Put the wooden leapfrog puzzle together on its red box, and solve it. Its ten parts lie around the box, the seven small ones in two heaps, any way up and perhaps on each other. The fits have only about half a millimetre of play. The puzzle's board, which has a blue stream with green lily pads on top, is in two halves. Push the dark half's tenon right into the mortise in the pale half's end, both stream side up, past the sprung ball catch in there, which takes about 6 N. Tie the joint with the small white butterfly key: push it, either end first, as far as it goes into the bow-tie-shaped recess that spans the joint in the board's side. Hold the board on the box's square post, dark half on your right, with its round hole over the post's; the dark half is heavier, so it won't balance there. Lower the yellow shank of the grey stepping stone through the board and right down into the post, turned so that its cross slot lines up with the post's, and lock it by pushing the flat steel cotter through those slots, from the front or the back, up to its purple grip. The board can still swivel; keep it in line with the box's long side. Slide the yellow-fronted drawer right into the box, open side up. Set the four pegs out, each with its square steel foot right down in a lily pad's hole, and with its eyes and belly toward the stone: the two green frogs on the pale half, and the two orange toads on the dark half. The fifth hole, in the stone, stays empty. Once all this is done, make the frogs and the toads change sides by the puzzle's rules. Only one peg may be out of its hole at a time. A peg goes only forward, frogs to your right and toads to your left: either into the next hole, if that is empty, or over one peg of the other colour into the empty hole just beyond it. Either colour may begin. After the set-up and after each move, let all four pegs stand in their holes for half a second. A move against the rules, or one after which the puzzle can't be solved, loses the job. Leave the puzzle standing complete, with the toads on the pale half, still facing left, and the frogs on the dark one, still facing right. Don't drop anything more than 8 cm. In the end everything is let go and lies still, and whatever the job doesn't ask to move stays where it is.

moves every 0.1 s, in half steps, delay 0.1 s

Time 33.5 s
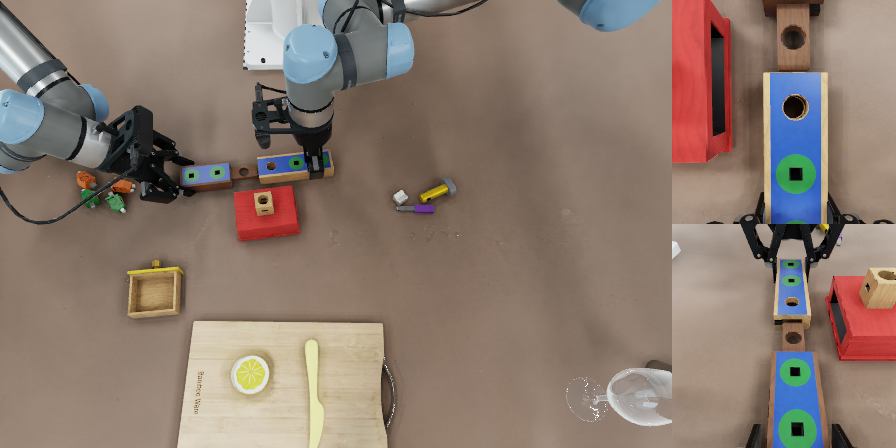C567 R438699354564576511516500401053 L496700364501600500484500599049

R500500500500500500460
R500500500500500500460
R502500500500500500460
R502500500500500500460
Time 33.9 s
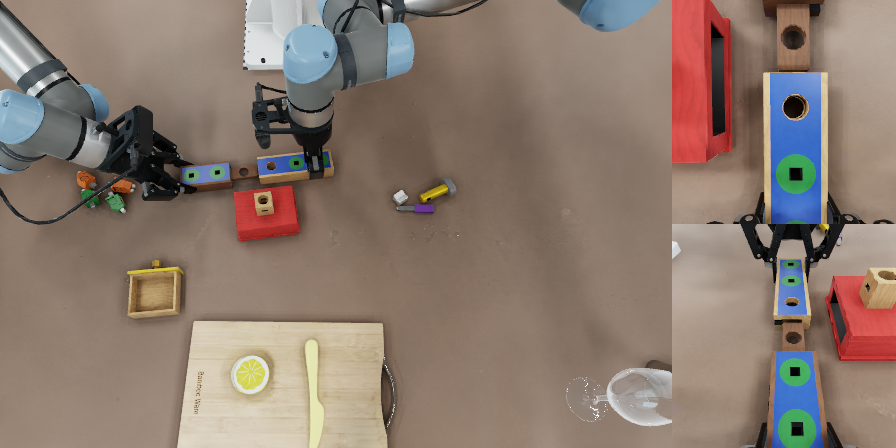C567 R438699354564576511516500401049 L496700364501600500484500599049

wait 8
R500500502
R502500504
R502500504
R502500504
hold
R502500502
hold
R502500500
R504500500
hold
R504500500
R504500500
R506500500
R506500500
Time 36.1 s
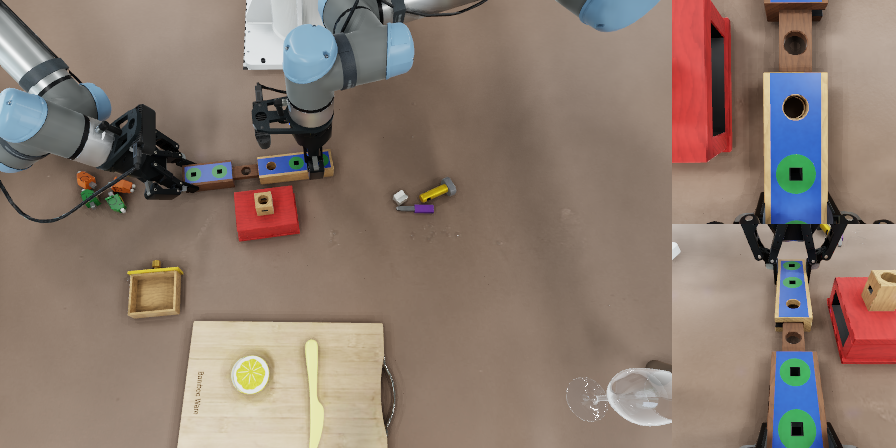C567 R439699355564576511516500401049 L496700364501600500484500599049

R506500500
R504498500
R508498500
R512498501
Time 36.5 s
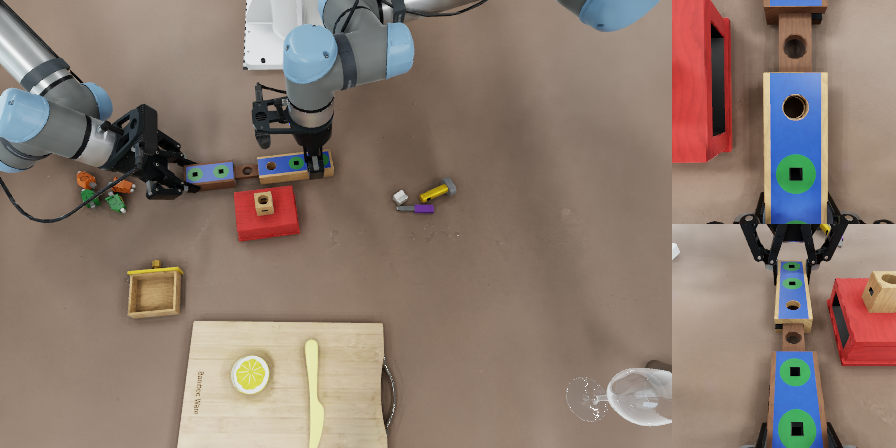C567 R440699355564576511516500401049 L496700364501600500484500599049

R516498503
R518498503
R518498503
R520500503
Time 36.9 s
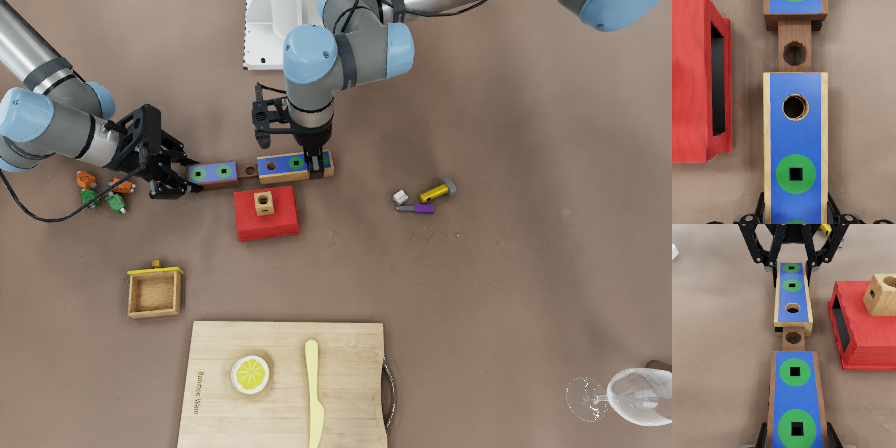C567 R442699355564576511516500401049 L496700364501600500484500599049

R520500503
R520500503
R520498503
R520498503
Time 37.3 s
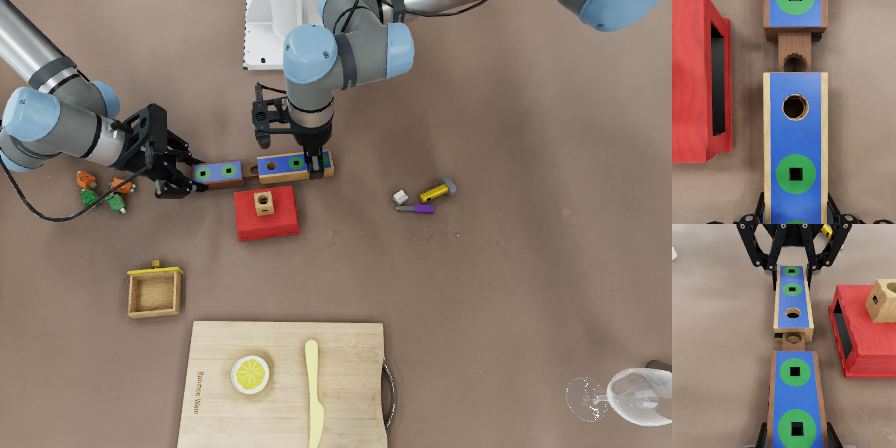C567 R444699356564576511516500401049 L496700364501600500484500599049

R520498503
R520498503
R520498503
R520498503
